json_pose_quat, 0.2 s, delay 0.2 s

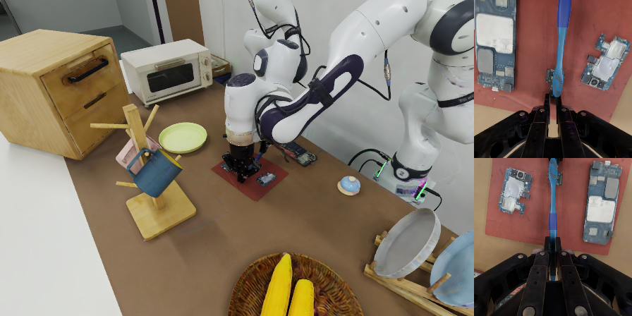R 404 60 49, 30 10 -95, 33 -94 0, 9. L 531 101 15, 0 0 -100, -39 92 0, 10. Camera 898 574 638, -44 -60 -67, -80 59 0
{"right": {"position": [0.404, 0.060, 0.049], "rotation": [0.026, -0.973, -0.166, -0.159], "gripper": 0.009}, "left": {"position": [0.531, 0.101, 0.015], "rotation": [0.000, 0.197, -0.980, 0.000], "gripper": 0.010}}

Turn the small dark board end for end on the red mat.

{"right": {"position": [0.403, 0.059, 0.045], "rotation": [0.028, -0.975, -0.152, -0.157], "gripper": 0.000}, "left": {"position": [0.531, 0.101, 0.012], "gripper": 0.000}}
